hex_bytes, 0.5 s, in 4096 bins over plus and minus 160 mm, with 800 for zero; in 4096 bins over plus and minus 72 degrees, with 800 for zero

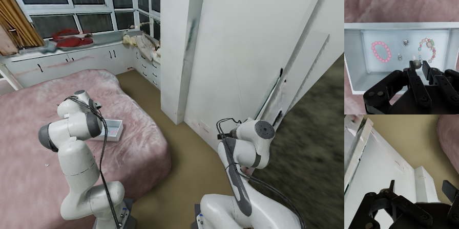R 351 674 455, 4 88 48, -100 3 3, 88. L -600 927 737, 0 100 -1, -100 0 6, 21. Camera 1080, 2 73 69, 100 -3 0

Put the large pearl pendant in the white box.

8008008008008008000007437A8B04800800800FE8
